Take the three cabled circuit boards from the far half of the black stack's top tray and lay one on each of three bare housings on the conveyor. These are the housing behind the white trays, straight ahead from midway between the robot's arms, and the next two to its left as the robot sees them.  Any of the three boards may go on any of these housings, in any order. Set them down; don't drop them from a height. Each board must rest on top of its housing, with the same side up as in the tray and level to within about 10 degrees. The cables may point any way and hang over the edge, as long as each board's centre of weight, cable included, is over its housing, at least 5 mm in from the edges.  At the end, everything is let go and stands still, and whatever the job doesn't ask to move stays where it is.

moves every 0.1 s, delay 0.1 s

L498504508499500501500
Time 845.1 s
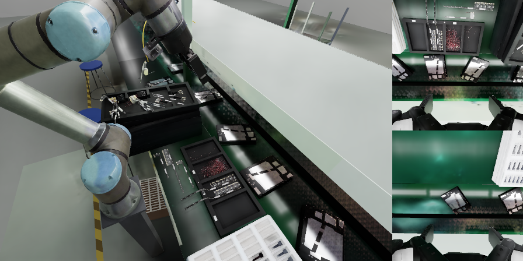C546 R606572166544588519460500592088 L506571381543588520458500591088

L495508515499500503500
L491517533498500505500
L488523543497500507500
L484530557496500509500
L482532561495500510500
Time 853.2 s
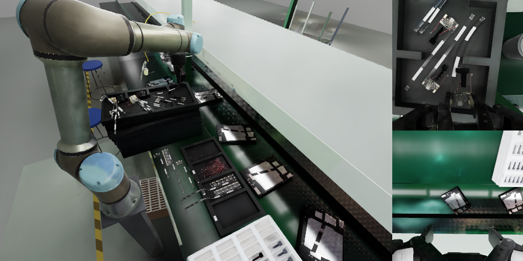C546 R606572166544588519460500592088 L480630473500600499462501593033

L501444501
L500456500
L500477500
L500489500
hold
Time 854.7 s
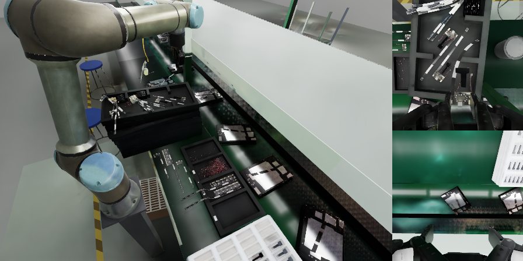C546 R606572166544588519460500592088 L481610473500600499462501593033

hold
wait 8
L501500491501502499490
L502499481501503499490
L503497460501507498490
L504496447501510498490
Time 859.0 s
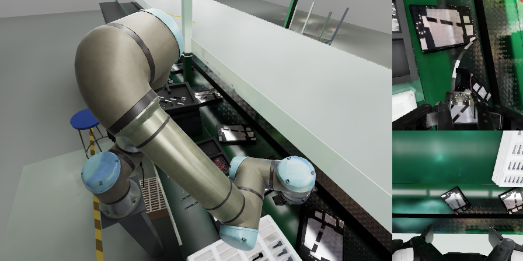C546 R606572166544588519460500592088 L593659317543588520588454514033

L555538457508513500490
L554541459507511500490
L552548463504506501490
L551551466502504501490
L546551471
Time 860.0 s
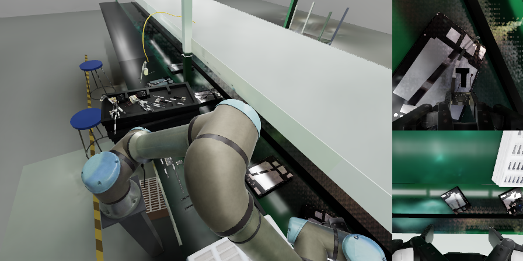C546 R606572166544588519460500592088 L634694288541589519591459494033

L498513499490500522490
L497513499489500524490
L497511500490499521490
L497510500492499518490
L498508501495500512490
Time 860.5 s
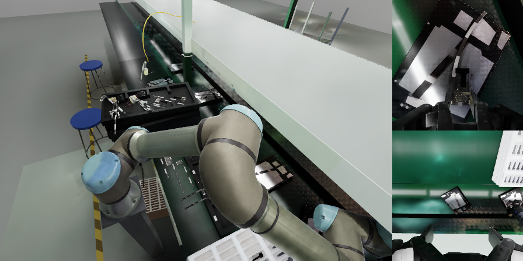C546 R606572166544588519460500592088 L633699287511599505599489498033

L499506500496500509490
L499504501498500505490
L499503501
L499502501
L499502501
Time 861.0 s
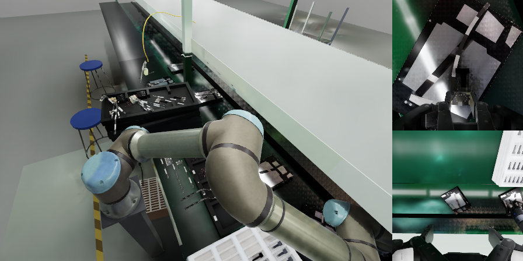C546 R606572166544588519460500592088 L633701287500600501600500498033

L500502501
L500502501
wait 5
L500501500
L500502500
L500503500
L500503500
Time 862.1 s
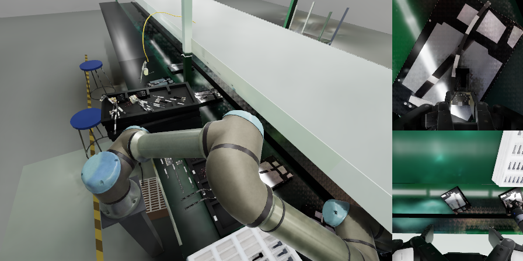C546 R606572166544588519460500592088 L633702287500600501600500498033

L500502500
L500503500
L500503500
L500504500
L500500500
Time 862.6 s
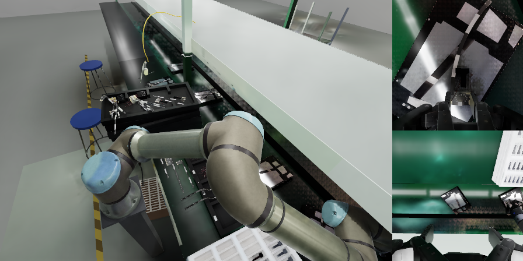C546 R606572166544588519460500592088 L633702287500600501600500498033

hold
L499499500
hold
L499499500500500500514
L500499500500500500514
L500499500500500500514
L500499500500500500509
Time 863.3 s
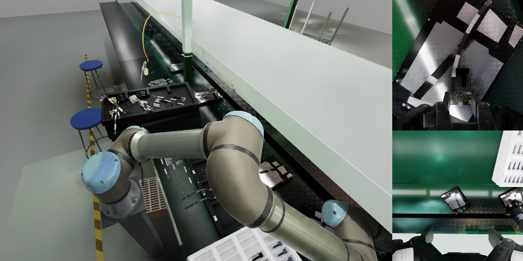C546 R606572166544588519460500592088 L633702287500600501600500498042

hold
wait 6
L500494500
L500488500
L500489500
L500495500
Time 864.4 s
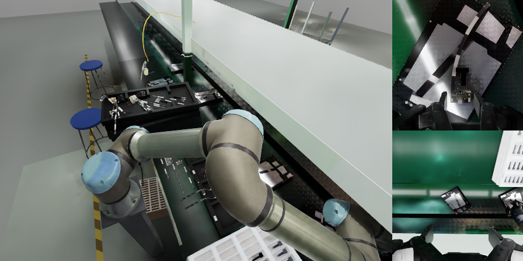C546 R606572166544588519460500592088 L633700287500600501600500498046

hold
hold
L500500500502500497500
L500499500503500493500
L500497499506500486500
L500494498508500481500
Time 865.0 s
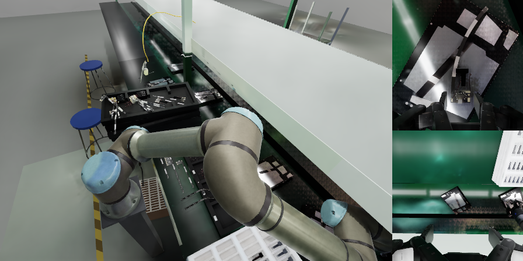C546 R606572166544588519460500592088 L633699287505600503600495498046

L499493498510500477500
L499493499511500476500
L497489500509500479500
L495485502508500482500
L487471507505500488500
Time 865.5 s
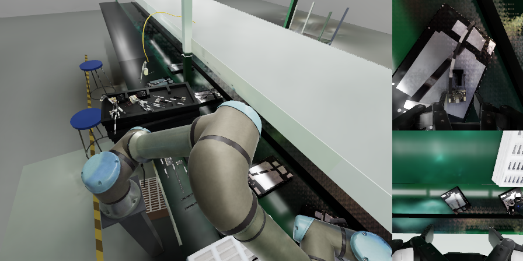C546 R606572166544588519460500592088 L632696288537591517593463495046

L481462510504500492500
L470449520501499496500
L464445526500498496500
L456449538498496497500
L453458545497494498500
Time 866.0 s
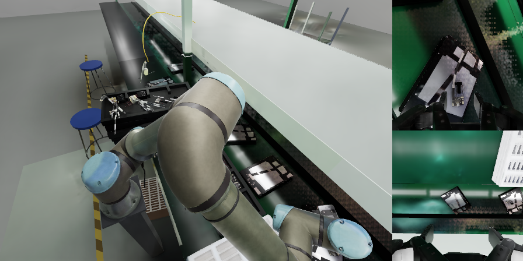C546 R606572166544588519460500592088 L620677296546586521588453495046

L450470553496493500500
L449475554495492500500
L449480557494491500500
L448481557494491500500
L448482558494491501500
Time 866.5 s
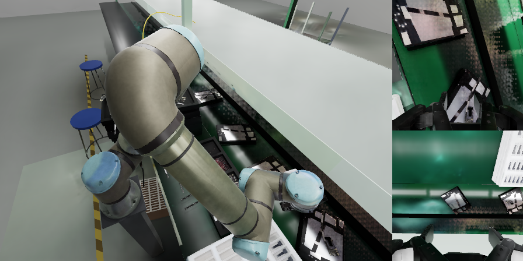C546 R606572166544588519460500592088 L598664319545587520588453509046

L448482558494491501500
L448482558494490500500
L448483557495491500500
L448482557495491500500
L449483557495491501500
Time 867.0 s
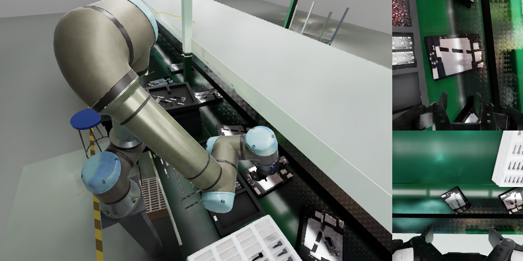C546 R606572166544588519460500592088 L574656345541589519586455525046

L448483558494490501500
L448483558494491501500
L447482558495491501500
L448483558495491501500
L448483557495490501500
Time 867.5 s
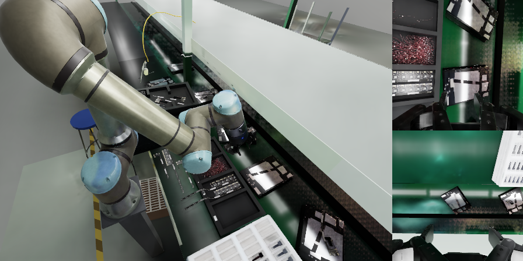C546 R606572166544588519460500592088 L551648371537591517582459541046

L448483558495490501500
L447483557495490501500
L447483558495491501500
L448483558495491501500
L449482558496491502500
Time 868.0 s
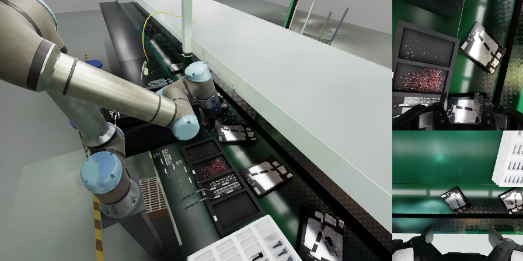C546 R606572166544588519460500592088 L527640397533593514575465556046

L449482558496490502500
L449482558496490501500
L449483559495489501500
L449484559494488503500
L453486561492484506500
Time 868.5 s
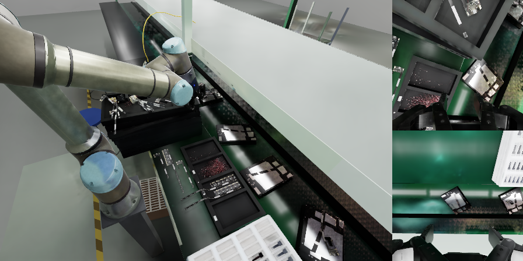C546 R606572166544588519460500592088 L504632424529595513566471569046

L455488562491480508500
L466494557489476511500
L474498551489474513500
L484509541490476513500
L487517536492478512500
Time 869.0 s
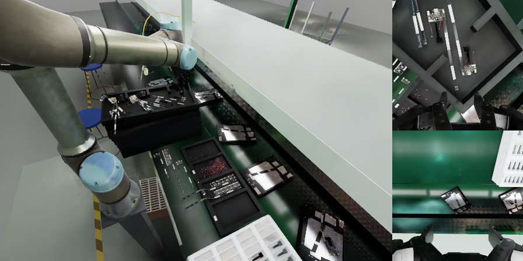C546 R606572166544588519460500592088 L488628449511599505542491591046

L492531523495486509500
L495537515497491506500
L498535505499497502500
L499527503
L500514501
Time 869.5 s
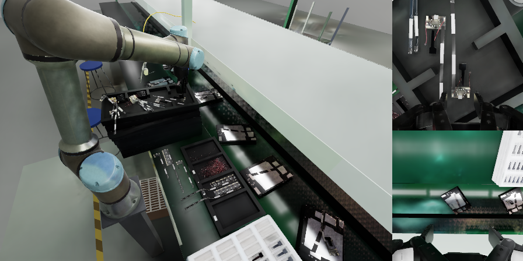C546 R606572166544588519460500592088 L485641457500600500525500597046

L500507500
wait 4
L500502500
L500503500
L500503500
L500503501
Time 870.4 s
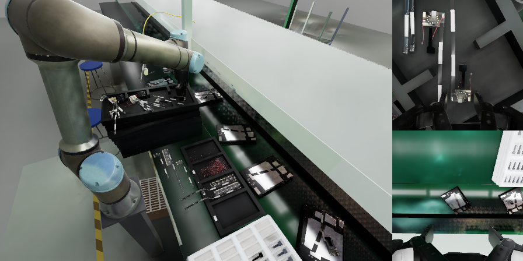C546 R606572166544588519460500592088 L485644457500600500525500597046

L500502501
L500503500
L499503500
L499503500
L499503501
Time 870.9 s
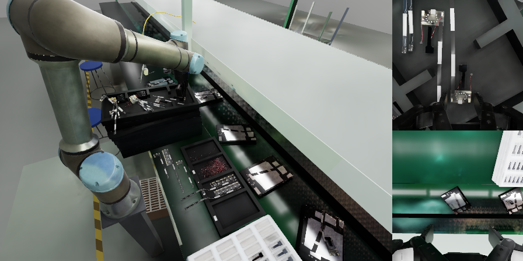C546 R606572166544588519460500592088 L485645457500600500525500597046

L500502500
L500503500
L500503500
L500503500
L500503500
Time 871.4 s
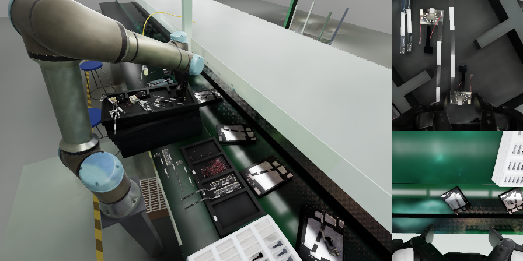C546 R606572166544588519460500592088 L485646457500600500525500597046

L500503500
L500502500
L500502500
L500502500
L500503500
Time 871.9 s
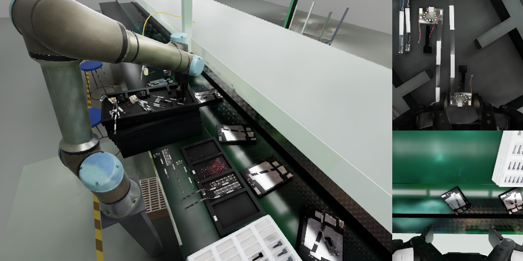C546 R606572166544588519460500592088 L485647457500600500525500597046

L500500500
hold
L500499500
hold
L500499500
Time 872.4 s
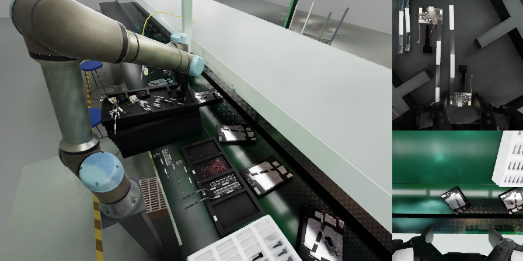C546 R606572166544588519460500592088 L485647457500600500525500597046

L500499500
L500499500500500500460
L500499500500500500460
L500499500500500500460
L500500499500500500468
L500500500500500500468
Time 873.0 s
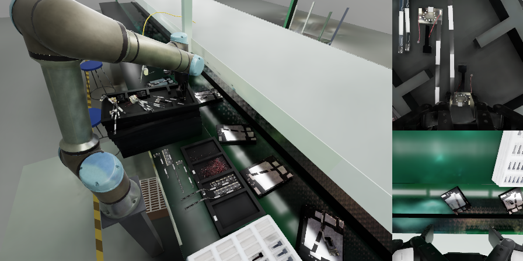C546 R606572166544588519460500592088 L485647457500600500525500597033

L500500500500500500468
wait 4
L500489500
L500478500
L500455500
L500441500
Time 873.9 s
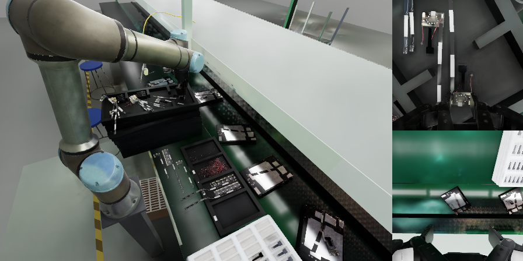C546 R606572166544588519460500592088 L485642457500600499525501597033

L501431500
L501432500
L501445501
L501457501
L500478500
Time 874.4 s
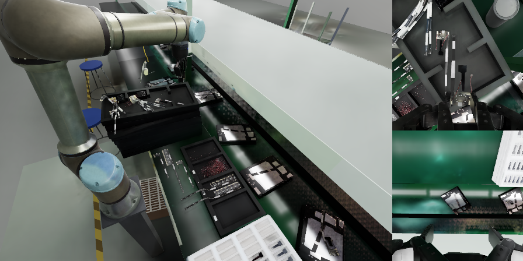C546 R606572166544588519460500592088 L485615457500600499525501597033

L500489500
hold
hold
hold
hold
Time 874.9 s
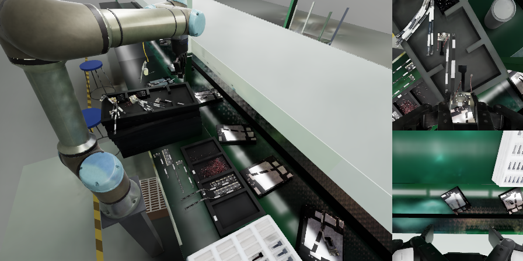C546 R606572166544588519460500592088 L485611457500600499525500597033

hold
hold
hold
hold
hold
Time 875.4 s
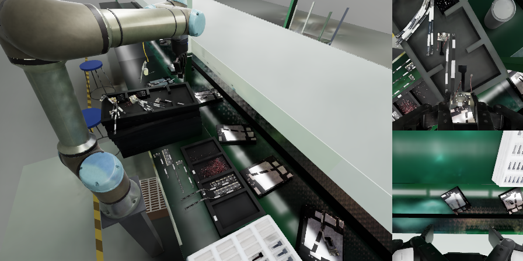C546 R606572166544588519460500592088 L485611457500600500525500597033

hold
hold
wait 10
L504500491501505499490
L508499483501511498490
L515498463502522497490
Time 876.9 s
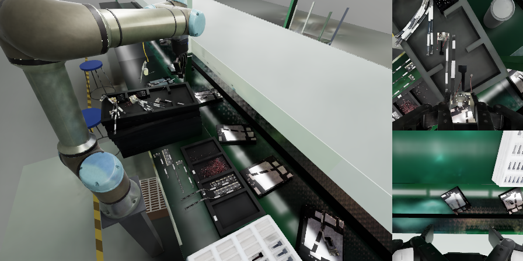C546 R606572166544588519460500592088 L486611456501600500528499596033

L521496452502529497490
L527495437504537496490
L530495433505540495490
L532498429506543495490
L533500430507543496490
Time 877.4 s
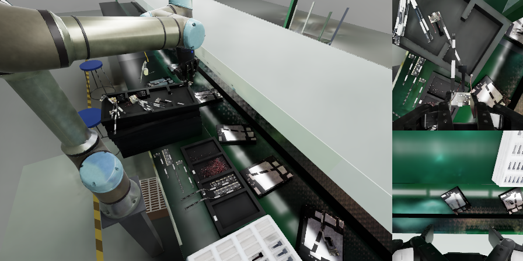C546 R606572166544588519460500592088 L496609432508600504571491570033

L537508432508542496490
L539514434509540495490
L543526439510537495490
L544532443511535495490
L545542451511531495490
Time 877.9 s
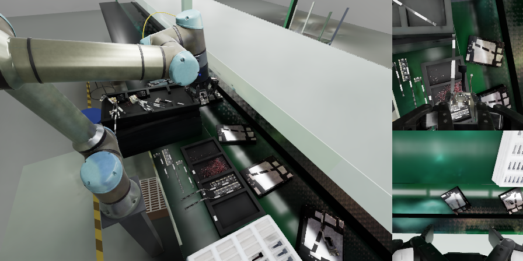C546 R606572166544588519460500592088 L514614403520598509597479513033

L545547456511528494490
L546553462511524495490
L546555463511523495490
L546556465512521496490
L545556465512521495490
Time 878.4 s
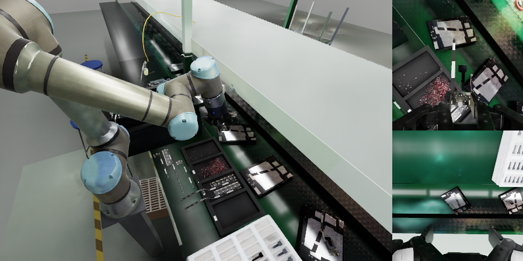C546 R606572166544588519460500592088 L535636384533593515591472469033

L545557466513521496490
L545557466513521496490
L546558469512518498490
L546558471510516499490
L547560478507512501490
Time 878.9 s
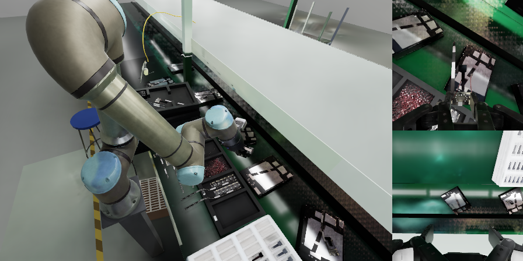C546 R606572166544588519460500592088 L556660369545587520574476438033

L548561481505509502490
L548561488502504504490
L547560491500502505490
L540553495498500506490
L534548496497500507490
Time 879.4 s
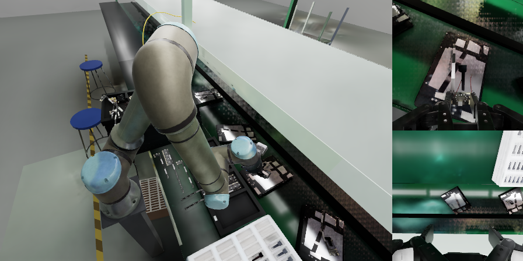C546 R606572166544588519460500592088 L577686362544588520568482429033

L520533497494500512490
L512524498493500515490
L502514500491500520490
L500511500490500522490
L497508500490499522490
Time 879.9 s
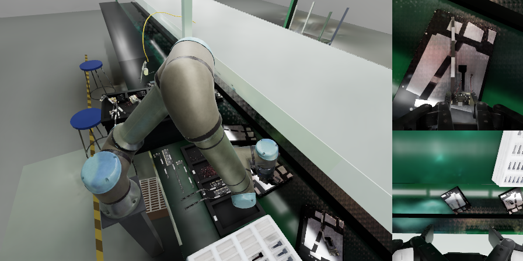C546 R606572166544588519460500592088 L585698360524596511571490430033

L497507500491499519490
L498506500494500513490
L498505501496500509490
L498504500498500504490
L498503501
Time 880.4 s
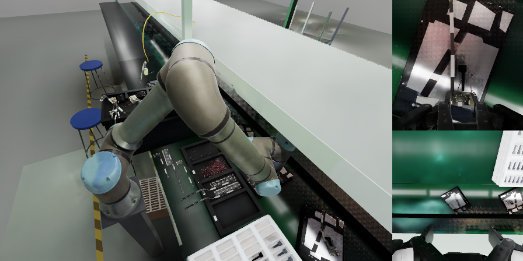C546 R606572166544588519460500592088 L585700360501600501572500431033

L498503501
L498502501
L498502501
L499502500
L499501500
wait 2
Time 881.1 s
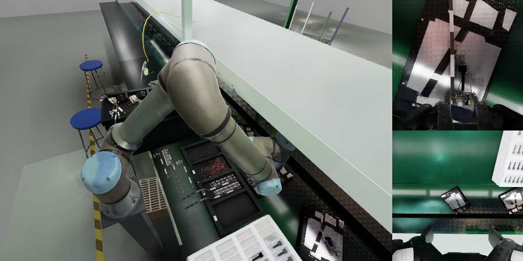C546 R606572166544588519460500592088 L585701360500600500572500431033

hold
L500501500
hold
L500502500
L500503500
L500504500
L500504500
L500504500
L500504500
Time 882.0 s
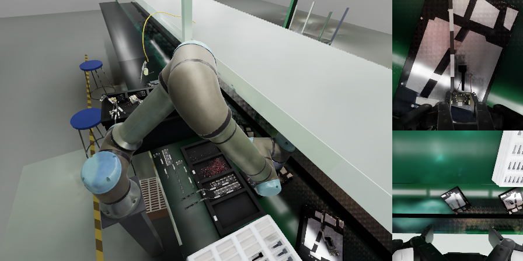C546 R606572166544588519460500592088 L585702360500600500572500431033

L500504500
L500500500
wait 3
L500499500500500500514
L500499500500500500514
L500499500500500500514
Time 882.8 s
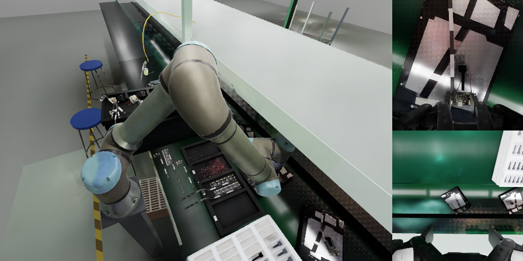C546 R606572166544588519460500592088 L585703360500600500572500431035

L500499500500500500509
hold
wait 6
L500494500
L500488500
L500490500
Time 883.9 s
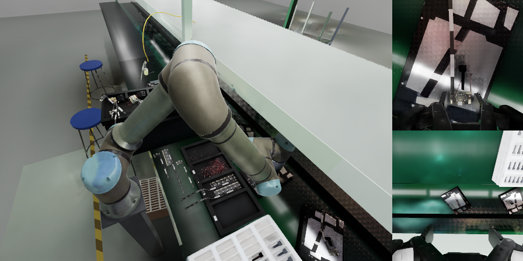C546 R606572166544588519460500592088 L584701360500600500572500431046

L500496500
hold
hold
L500500500502500496500
L500499500503500493500
L499496500507500486500
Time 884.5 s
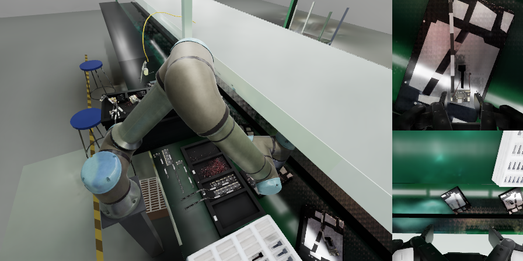C546 R606572166544588519460500592088 L584699360502600501573499431046

L500494499509500481500
L499493499511500477500
L499494499511500476500
L495491500509500479500
L492489501508499482500
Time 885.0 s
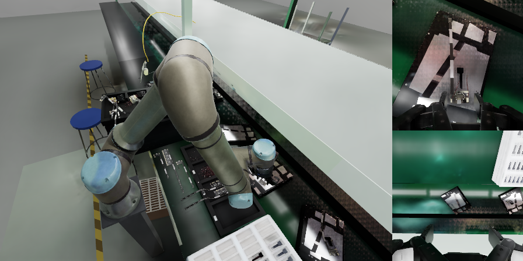C546 R606572166544588519460500592088 L584697360533593515570486430046

L481480507504498490500
L472471511501497495500
L458458519497494500500
L451452523495492501500
L445450530491486501500
